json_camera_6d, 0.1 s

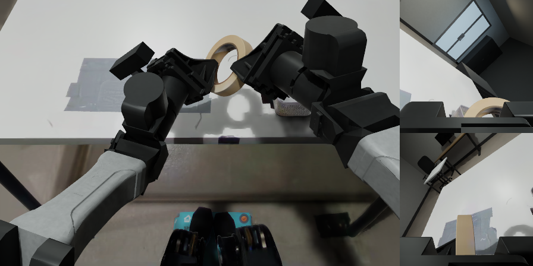R 71 -108 583, -40 -53 75, 76 27 60, 23. L 17 -126 647, 37 -80 47, 63 -16 -76, 22. Camera 611, -1 -58 -81
{"right": {"position": [0.071, -0.108, 0.583], "rotation": [0.515, -0.804, -0.297, 0.758, 0.265, 0.595], "gripper": 0.023}, "left": {"position": [0.017, -0.126, 0.647], "rotation": [-0.681, -0.579, -0.449, 0.634, -0.158, -0.757], "gripper": 0.022}}

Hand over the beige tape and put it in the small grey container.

{"right": {"position": [0.072, -0.106, 0.585], "rotation": [0.513, -0.807, -0.292, 0.760, 0.269, 0.592], "gripper": 0.000}, "left": {"position": [0.017, -0.126, 0.647], "rotation": [-0.682, -0.578, -0.449, 0.634, -0.160, -0.757], "gripper": 0.000}}
